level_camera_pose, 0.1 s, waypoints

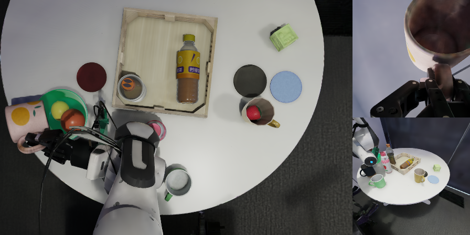R -357 903 -8, -97 2 26, -13 83 -55, 19. Camera 1078, 1 100 5, 100 -1 0
R411726248403502526487583445019

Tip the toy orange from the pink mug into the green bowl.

R407726246404517523505589454000
